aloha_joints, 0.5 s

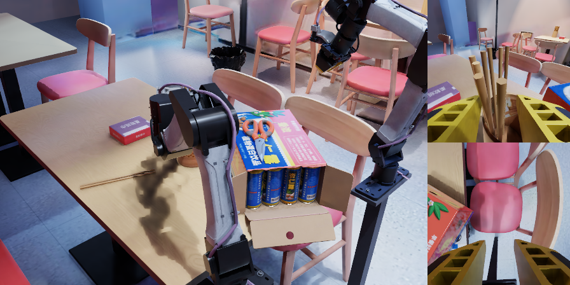R joints -12 74 86 -77 -4 -10, 274 -356 263, 44 -2 -90, -2 -100 1, 30. L joints -17 108 57 47 34 -2, 463 73 196, 63 -78 -6, -77 -63 7, 37. Camera -406 728 729, 64 -58 -51, -67 -74 0
[-0.292, 1.885, 0.991, 0.819, 0.598, -0.027, 0.39, -0.211, 1.296, 1.509, -1.339, -0.074, -0.175, 0.32]

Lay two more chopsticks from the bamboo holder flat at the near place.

[-0.293, 1.883, 0.986, 0.830, 0.598, -0.027, 0.28, -0.211, 1.296, 1.509, -1.339, -0.074, -0.175, 0.31]
